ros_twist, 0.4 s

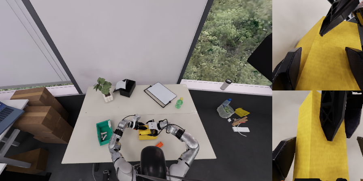R 307 -4 144, 9 72 -69, 98 8 20, 84. L 331 19 133, 3 -91 -42, -72 -31 62, 61. Camera -57 70 1039, 65 3 -76, 3 -100 -1

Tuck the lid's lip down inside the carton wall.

right_twist: {linear: {x: 0.000, y: 0.000, z: -0.002}, angular: {x: 0.00, y: 0.00, z: -0.01}}
right_gripper: {position: 0.084}
left_twist: {linear: {x: 0.000, y: 0.000, z: 0.000}, angular: {x: 0.00, y: 0.00, z: 0.00}}
left_gripper: {position: 0.062}
